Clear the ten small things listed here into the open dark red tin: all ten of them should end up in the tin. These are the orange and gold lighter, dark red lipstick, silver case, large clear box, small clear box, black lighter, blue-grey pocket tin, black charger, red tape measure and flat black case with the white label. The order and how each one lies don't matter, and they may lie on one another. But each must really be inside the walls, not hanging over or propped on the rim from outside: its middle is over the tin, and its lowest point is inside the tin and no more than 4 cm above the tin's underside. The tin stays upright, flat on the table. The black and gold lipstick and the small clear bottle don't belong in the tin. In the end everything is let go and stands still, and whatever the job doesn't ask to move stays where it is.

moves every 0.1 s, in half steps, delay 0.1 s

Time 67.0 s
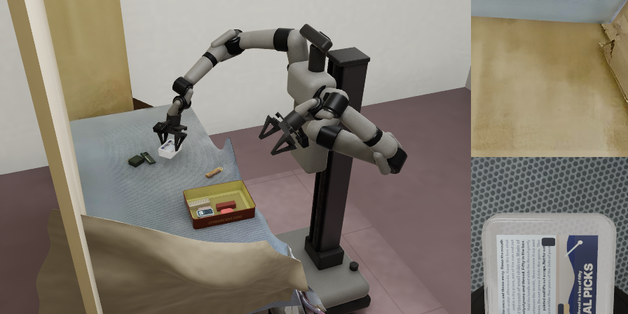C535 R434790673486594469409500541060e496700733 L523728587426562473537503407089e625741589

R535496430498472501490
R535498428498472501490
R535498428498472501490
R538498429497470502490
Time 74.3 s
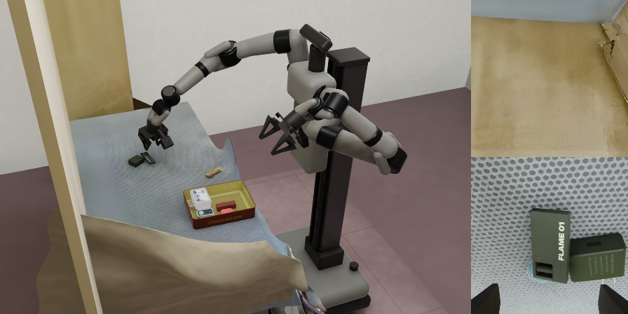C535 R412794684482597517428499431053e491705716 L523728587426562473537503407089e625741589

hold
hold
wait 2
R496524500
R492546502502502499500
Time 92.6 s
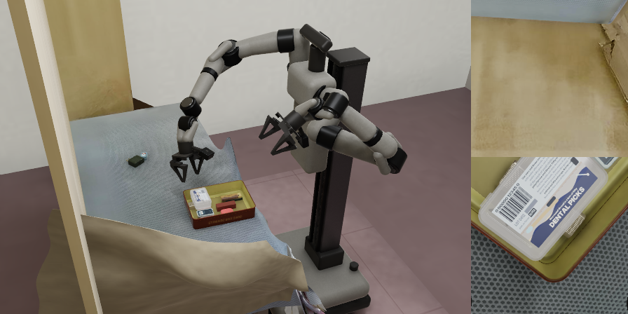C535 R447788628510593464434479428084e492702710 L523728587426562473537503407089e625741589

R325512622477604479500e495528532
R339518647478602480500e497528531
R359522663481598483500e497526531
R383526672484592484500e498524529
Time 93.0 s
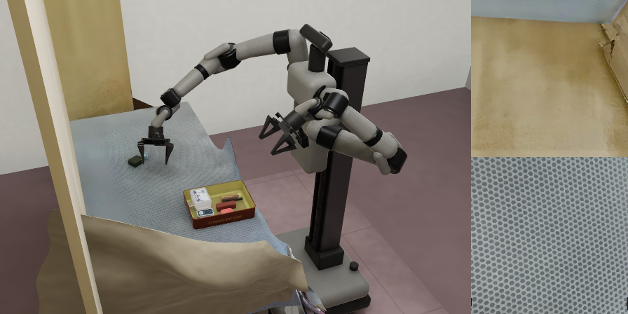C535 R413790656489585449401485495084e491707716 L523728587426562473537503407089e625741589

R408526668484582484500e499522523
R432526657486572487500e500520521
R455524633490558490500e501516518
R473520600493542492500e501512513
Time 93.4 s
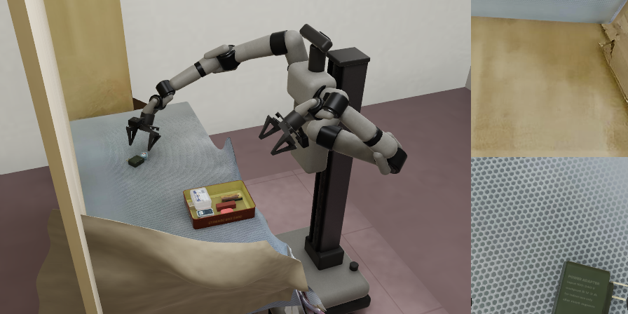C535 R398794687471582450411497546084e491711721 L523728587426562473537503407089e625741589

R485512559495526496500e499508507
R495506524497510499500e501504502
hold
hold
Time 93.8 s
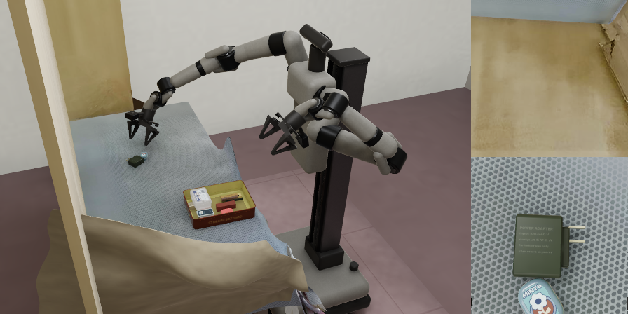C535 R397795694467581451417500556084e491712722 L523728587426562473537503407089e625741589

hold
hold
hold
hold
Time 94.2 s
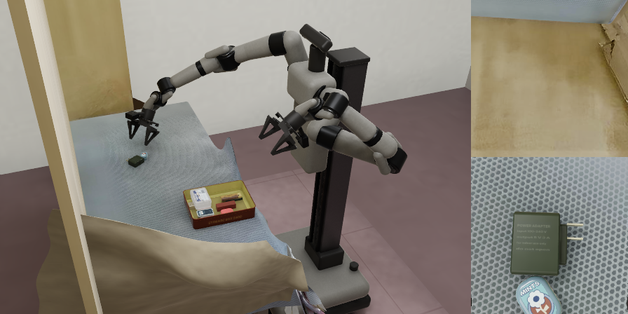C535 R396795695466581452418499557084e491713722 L523728587426562473537503407089e625741589

hold
R498520492494502506500
R494542485485504510500
R497566481481504511500
R495574478481506511500
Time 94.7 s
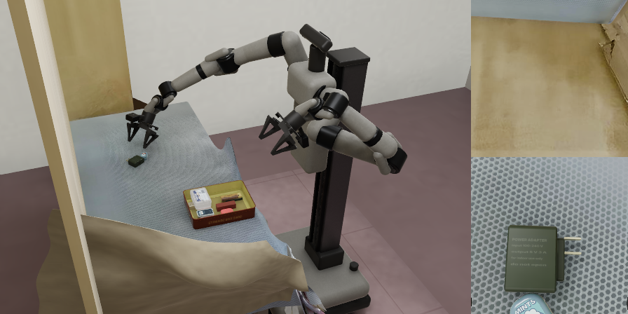C535 R394801693459574446419498558084e490718720 L523728587426562473537503407089e625741589

R493558474490502506500
R494546469
R499532466
R502526474
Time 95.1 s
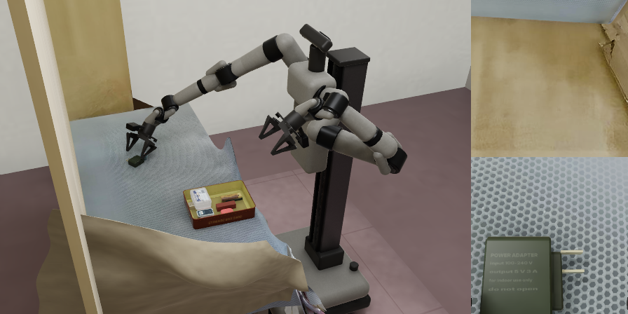C535 R390808688455568443420498560084e489727715 L523728587426562473537503407089e625741589

R501524486
R503526501
R503520498
R502512495
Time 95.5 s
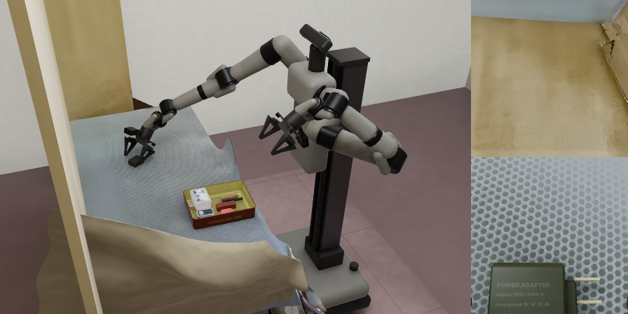C535 R390811686456569443420498560084e489732716 L523728587426562473537503407089e625741589

R501512493
R501512490
R503514489
R502512492
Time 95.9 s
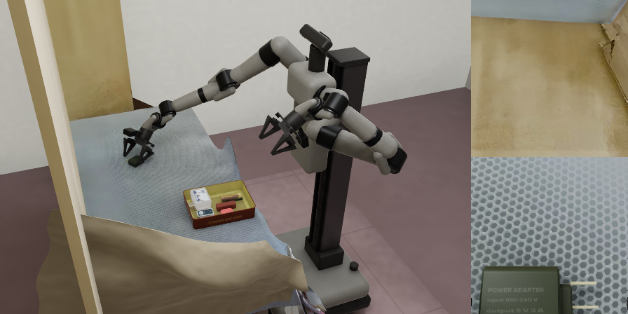C535 R389812685456569443420498560084e490735717 L523728587426562473537503407089e625741589

R503508494501500497460
R504506495501500497460
R502502499502500499460
R500500500500500500460
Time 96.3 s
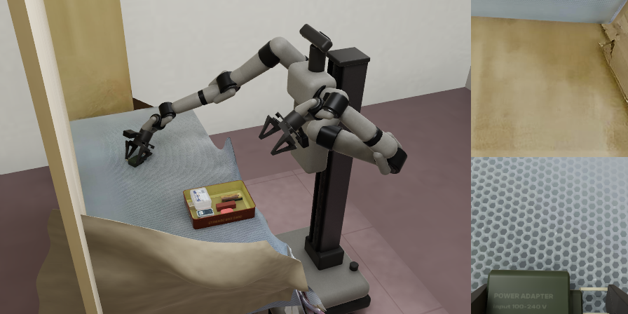C535 R389813685456570443420498560061e490737716 L523728587426562473537503407089e625741589

R501500502500500500460
R501500502499500498460
R501496502
R501490502
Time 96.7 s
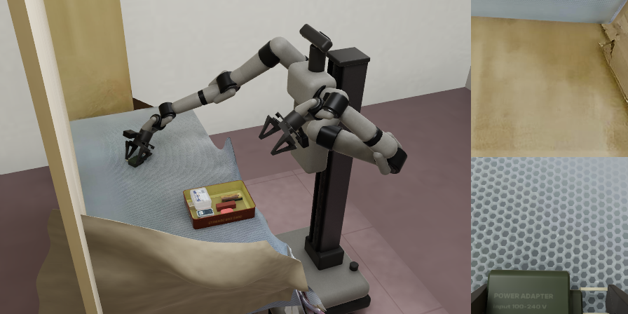C535 R389813684456569443420499560061e490736716 L523728587426562473537503407089e625741589

R502488503
R498484508
R494476510
R491468509
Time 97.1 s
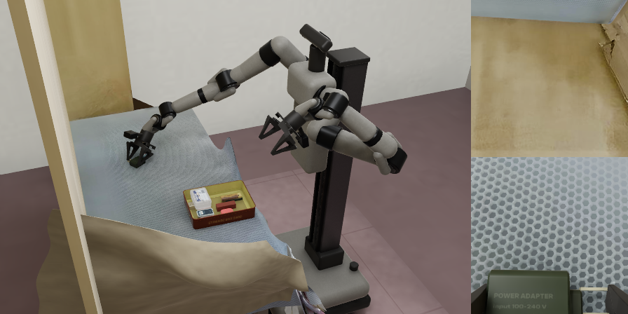C535 R391813683458570442419501559061e489733716 L523728587426562473537503407089e625741589

R489454509
R489444509
R490430508
R491418505
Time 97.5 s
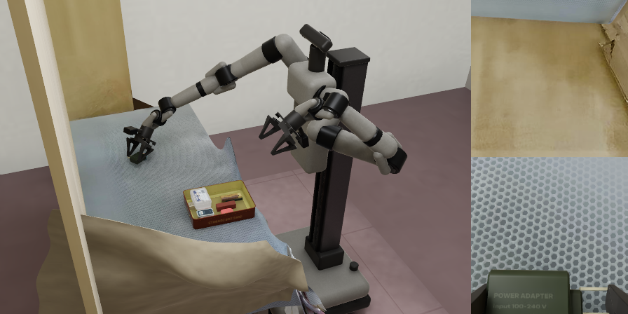C535 R392806683459571442419502559061e489725717 L523728587426562473537503407089e625741589

R498418497
R509426488e512454567
R509458495e508474544
R500486509
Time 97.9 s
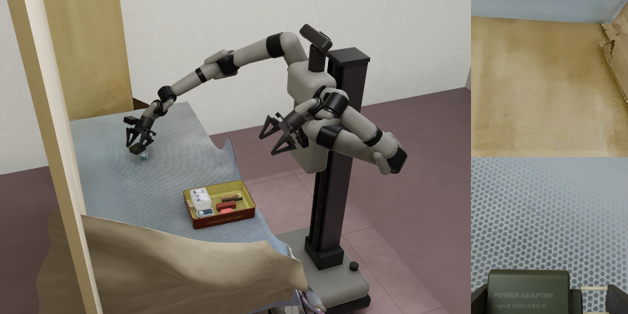C535 R394793679458569442419499558061e490717723 L523728587426562473537503407089e625741589

R498498513
R498498508
R498498505
R500500504
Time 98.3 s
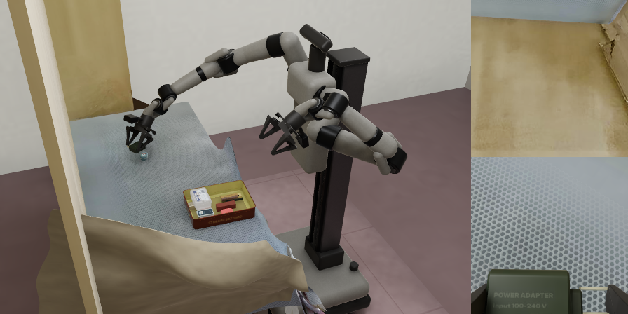C535 R393793680457569442419499559061e491716724 L523728587426562473537503407089e625741589

R500500504
R500500504
R500500504
R500500504
R500498504
R498500505
R500500500
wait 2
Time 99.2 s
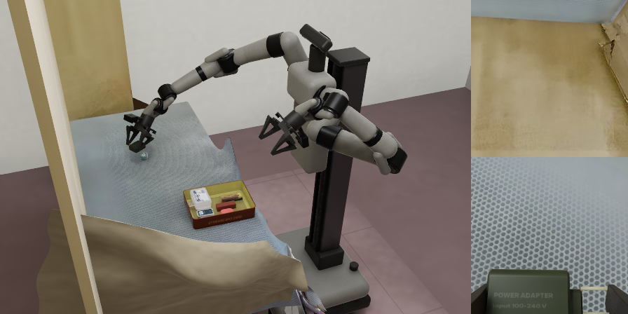C535 R393793681457570443420499560061e491716725 L523728587426562473537503407089e625741589

R523498483500492500490
R544498469500484500490
R557496459500480500490
R552486462499482503490
R552482462500482504490
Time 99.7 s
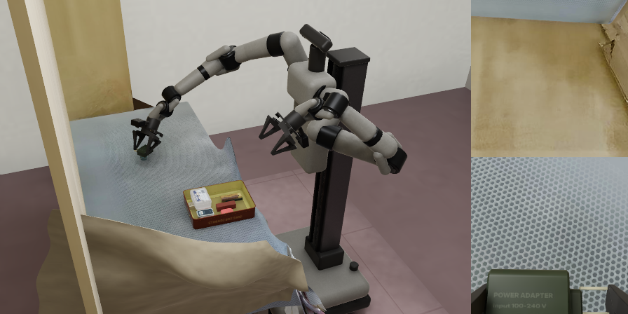C535 R405794674465571438413500549061e493714730 L523728587426562473537503407089e625741589

R554484461499482503490
R555486458498480501490
R555486458499480503490
R556488457499480503490
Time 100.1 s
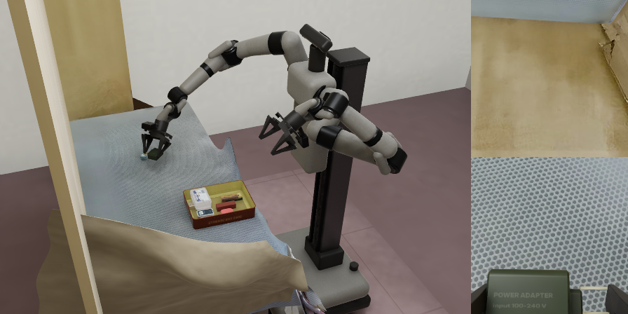C535 R417793666474571434407500538061e495710734 L523728587426562473537503407089e625741589

R558490456499480503490
R557490459499480503490
R556490460499478503490
R555492458499478503490
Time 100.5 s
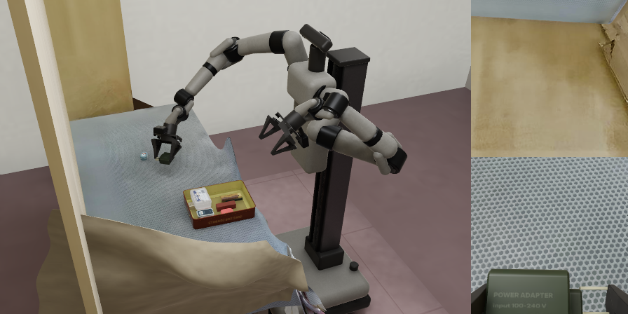C535 R429793658483570431403501525061e496708735 L523728587426562473537503407089e625741589

R558492456499478503490
R562494454499478503490
R560494455499478503490
R560492455499480503490
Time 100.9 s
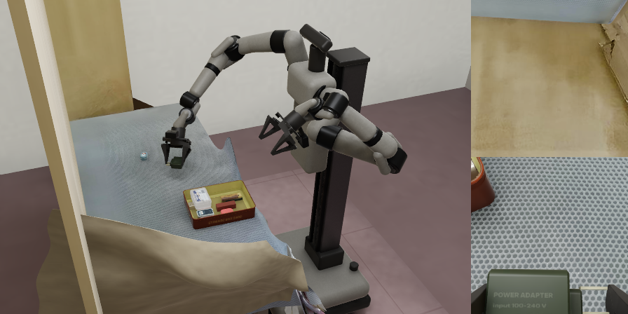C535 R441793650492570429401501511061e496707735 L523728587426562473537503407089e625741589

R562492454499478503490
R563492449499476503490
R561492450499478503490
R564494451499478503490
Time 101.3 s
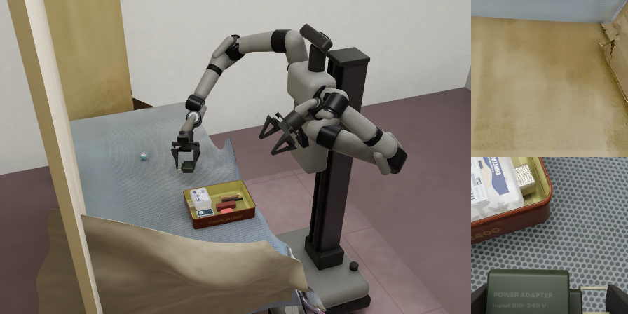C535 R453793642502570429400500498061e496706733 L523728587426562473537503407089e625741589

R565494452499478503490
R565494452498478501490
R563494453498478501490
R564496455499476503490
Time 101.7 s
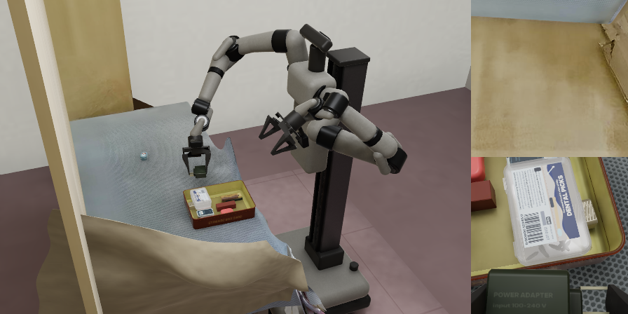C535 R466792633511570429401500485061e495706730 L523728587426562473537503407089e625741589

R566498454499476503490
R568498453500480500490
R568500453500482500490
R566510454499490503490
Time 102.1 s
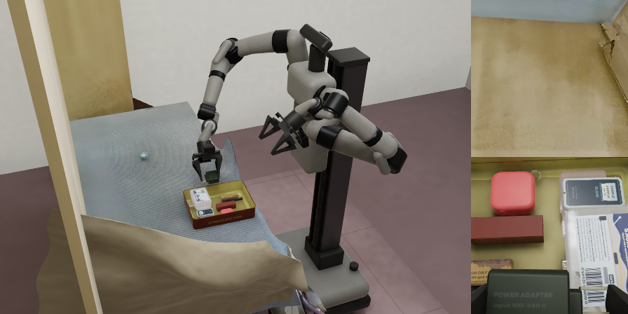C535 R478792625520569431404500472061e494707726 L523728587426562473537503407089e625741589

R563518456
R559532463
R557544466
R539552480
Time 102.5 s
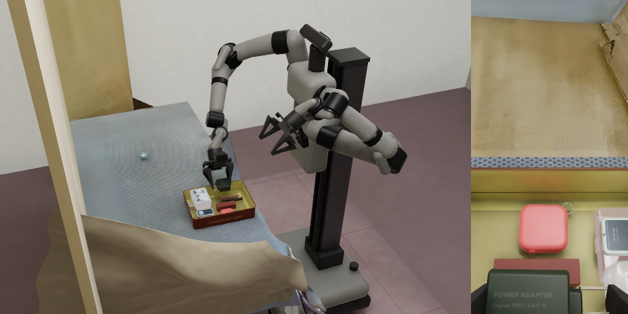C535 R489797617520569431404498471061e492711721 L523728587426562473537503407089e625741589

R519554489
R505544497
R503534498
R504514495500498500514
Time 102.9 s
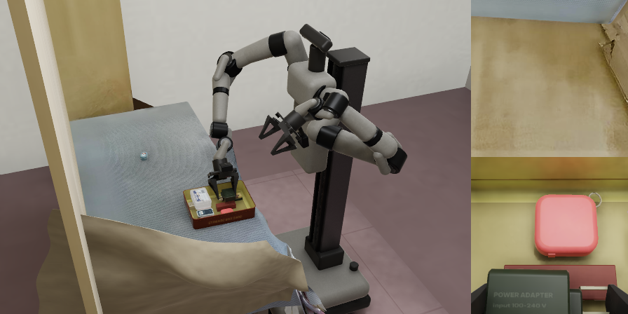C535 R490807617520571432404499471061e492717718 L523728587426562473537503407089e625741589

R506502494498496501510
R503500496498498501509
hold
hold
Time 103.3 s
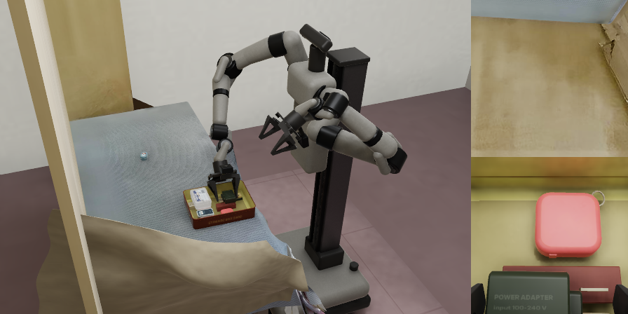C535 R491807616520570432404499471069e492717718 L523728587426562473537503407089e625741589

hold
R501478502
R499454507
R495438524
R481438540
R476450552503500501494
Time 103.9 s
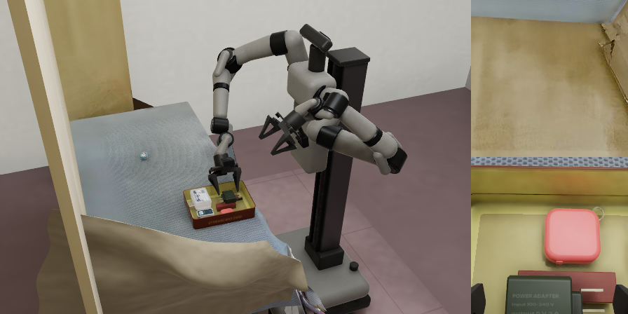C535 R491797619521569431405498470069e493711722 L523728587426562473537503407089e625741589

R481458556502500499494
R491478537
R498490513
R506496499
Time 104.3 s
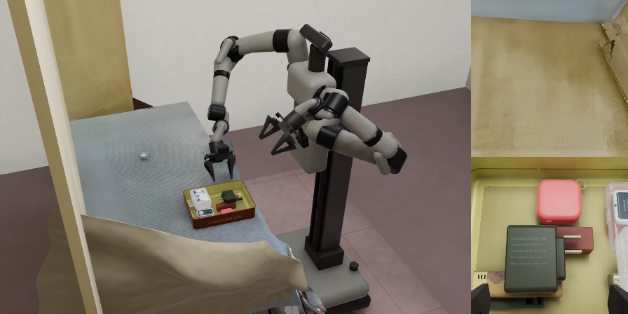C535 R487792627519570432404498471063e495705728 L523728587426562473537503407089e625741589

R508496498
R508496498
R505496497
R503496498
hold
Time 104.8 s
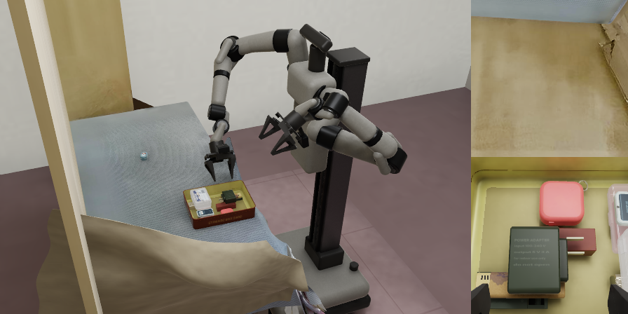C535 R487792627520570432404499470063e495705728 L523728587426562473537503407089e625741589

hold
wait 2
R485500502501500502500e500500500
R437502510504504507500e498506501
R369506524508512514500e497512504
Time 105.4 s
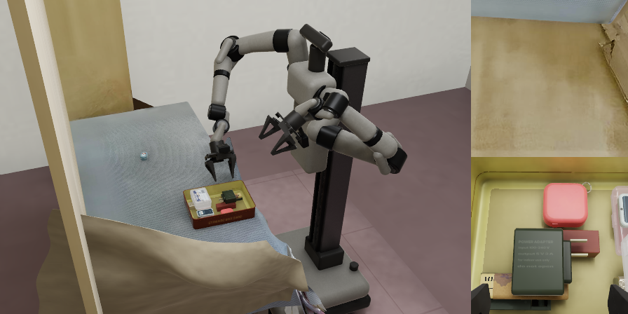C535 R485792627521571432405499469063e494705728 L523728587426562473537503407089e625741589

R309504547511522519500e494516506
R282514589519530517500e494522510
R268518634525538511500e494526515
R274514674525544504500e495526516
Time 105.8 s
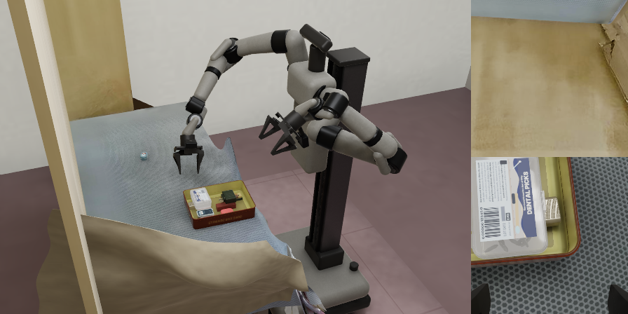C535 R442790640500578438402489486063e493708729 L523728587426562473537503407089e625741589

R304520707526548497500e497526515
R345528728524550489500e498526517
R393534724519550485500e498524517
R435534701515544482500e499520514
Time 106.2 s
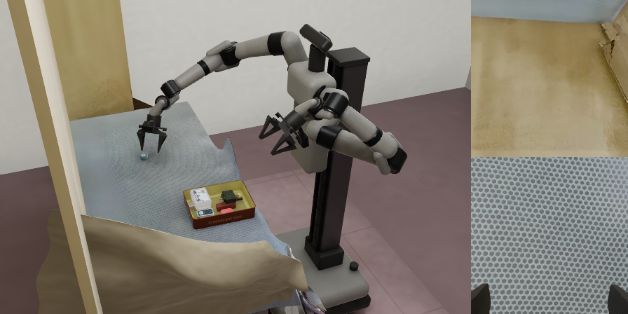C535 R407791681484586452402493518063e493712732 L523728587426562473537503407089e625741589

R469532659512534484500e500516512
R489524600508522489500e500512509
R498516542503510494500e500506504
R500510509
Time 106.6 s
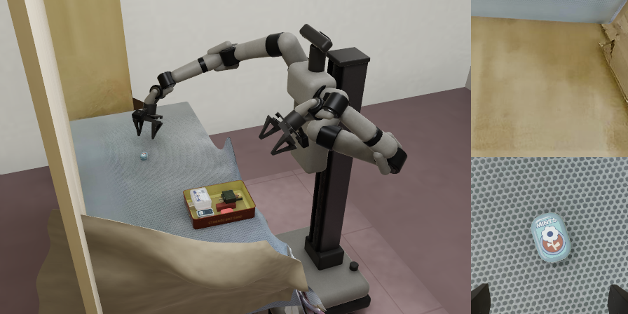C535 R403794703484590459406499534063e493714734 L523728587426562473537503407089e625741589

R503508505
R501508511
R501508511
R501508511
R501508511
R501508511
R501508511
R501508511
R501508511
R501506511
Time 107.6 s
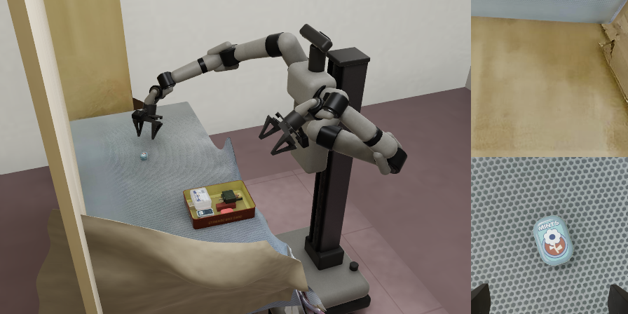C535 R403795703485590459406499534063e493714733 L523728587426562473537503407089e625741589

R499504507
R498502505
R498502505
hold
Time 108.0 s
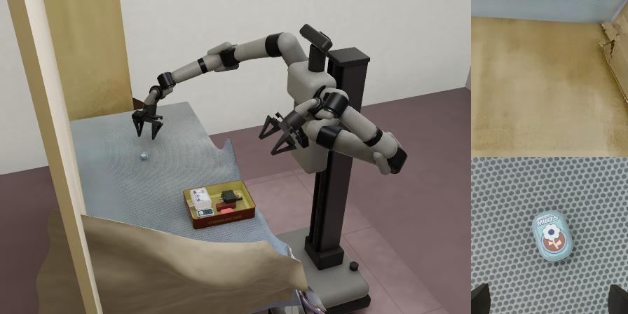C535 R403795704485590459406499534063e493714733 L523728587426562473537503407089e625741589

hold
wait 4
R497518495495496503500
R492538490491492505500
R496560484490490503500
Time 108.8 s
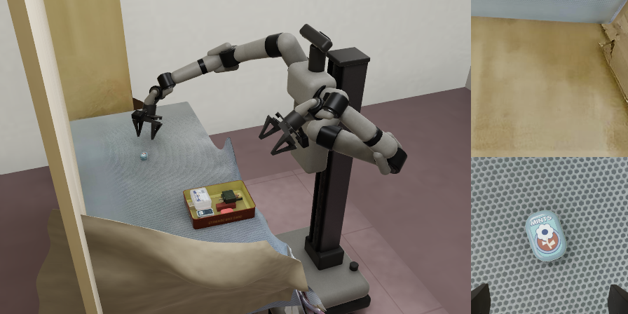C535 R401798705483589457406497533063e492717732 L523728587426562473537503407089e625741589

R500568470489490501500
R500556463491492500500
R500546463495496498500
R499532469
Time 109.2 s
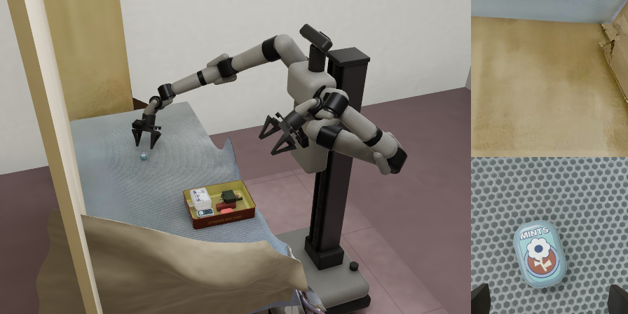C535 R400809701483586452405498530063e490725726 L523728587426562473537503407089e625741589

R502526474
R503522480
R501518486
R501514486
